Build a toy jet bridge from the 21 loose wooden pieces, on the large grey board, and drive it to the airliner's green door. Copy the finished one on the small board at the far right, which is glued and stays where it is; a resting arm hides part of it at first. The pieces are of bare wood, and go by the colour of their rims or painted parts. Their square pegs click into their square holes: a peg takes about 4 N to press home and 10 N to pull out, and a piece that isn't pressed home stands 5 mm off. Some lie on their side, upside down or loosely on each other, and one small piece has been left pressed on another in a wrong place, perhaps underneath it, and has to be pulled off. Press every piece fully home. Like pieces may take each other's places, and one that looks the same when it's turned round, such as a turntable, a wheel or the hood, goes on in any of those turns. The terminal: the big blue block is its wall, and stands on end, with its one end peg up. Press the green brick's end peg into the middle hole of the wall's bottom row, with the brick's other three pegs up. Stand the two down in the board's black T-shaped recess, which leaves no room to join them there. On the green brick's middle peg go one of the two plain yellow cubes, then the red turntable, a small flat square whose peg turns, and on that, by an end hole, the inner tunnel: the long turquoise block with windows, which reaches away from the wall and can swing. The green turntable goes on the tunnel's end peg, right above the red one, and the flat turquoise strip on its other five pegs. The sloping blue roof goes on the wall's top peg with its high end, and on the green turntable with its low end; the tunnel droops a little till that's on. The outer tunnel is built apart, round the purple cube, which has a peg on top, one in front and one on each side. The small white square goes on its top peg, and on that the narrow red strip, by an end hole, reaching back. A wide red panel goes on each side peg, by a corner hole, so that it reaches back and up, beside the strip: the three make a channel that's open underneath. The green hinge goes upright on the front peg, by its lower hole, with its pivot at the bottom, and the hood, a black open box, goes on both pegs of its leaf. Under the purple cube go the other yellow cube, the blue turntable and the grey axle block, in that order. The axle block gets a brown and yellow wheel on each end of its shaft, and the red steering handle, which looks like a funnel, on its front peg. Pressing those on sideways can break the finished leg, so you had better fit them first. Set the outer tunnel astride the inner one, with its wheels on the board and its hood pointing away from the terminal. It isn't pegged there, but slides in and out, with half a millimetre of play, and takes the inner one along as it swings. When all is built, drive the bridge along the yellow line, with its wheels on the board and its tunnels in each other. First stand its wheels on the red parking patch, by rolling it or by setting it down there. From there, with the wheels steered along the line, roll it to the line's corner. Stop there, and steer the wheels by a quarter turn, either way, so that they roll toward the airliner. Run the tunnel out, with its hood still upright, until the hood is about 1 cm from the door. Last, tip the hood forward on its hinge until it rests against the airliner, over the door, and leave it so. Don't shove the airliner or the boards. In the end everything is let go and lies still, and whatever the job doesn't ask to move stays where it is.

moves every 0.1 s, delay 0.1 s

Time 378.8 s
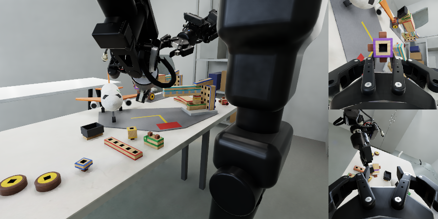C517 R493497431433533434574540445061e593445492 L481531417495553584516417553031e473459313

L496514486491487489490
L496515485491487490490
L496515485491488490490
L496515484491487491490
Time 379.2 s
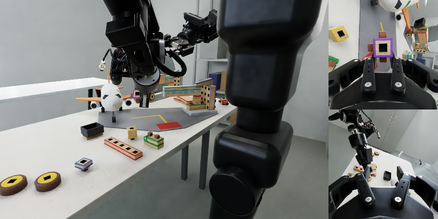C517 R493497431433533434574540445061e593445492 L478538410489565575493424565031e474459312

L496514483490487491490
L499514483490487491490
L497513483490487492490
L499514482490487492490
